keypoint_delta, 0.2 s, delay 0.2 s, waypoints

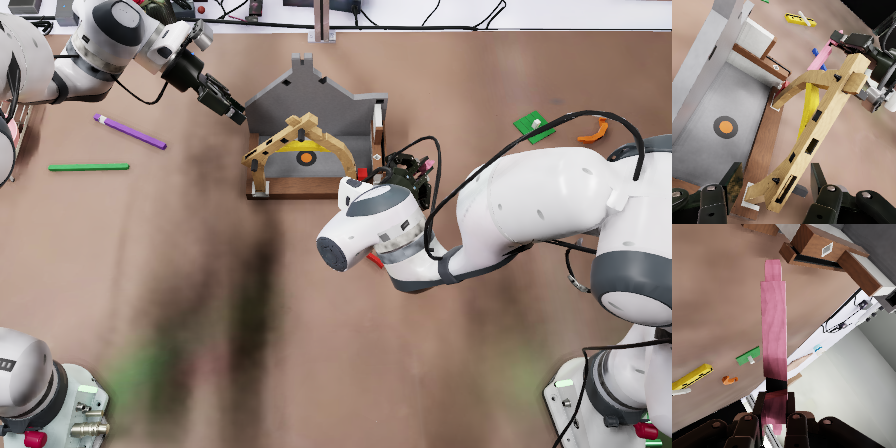R 193 962 618, 55 38 74, -54 -51 66, 18. L -190 924 720, 73 62 -28, 17 -56 -81, 59. Camera 1147, 1 89 45, 100 -1 0

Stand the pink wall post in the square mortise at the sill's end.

R466512487461440552471464519 L500497498500498497500503504
